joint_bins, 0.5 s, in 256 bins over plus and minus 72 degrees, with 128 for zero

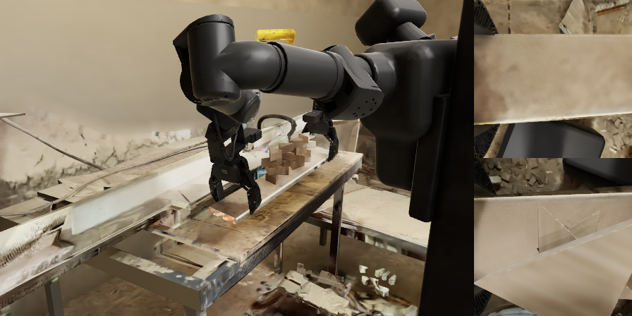R joints -99 -45 112 -104 -12 32 64, 489 -168 70, 5 2 -100, 90 43 6, 96. L joints 135 77 120 -147 49 54 -29, 256 314 69, 11 -23 -97, -91 -41 -1, 96. Camera -603 851 516, 81 -51 -29, -53 -85 0

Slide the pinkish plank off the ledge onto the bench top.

135 118 128 129 136 119 126 189 128 146 126 126 139 144 148 189
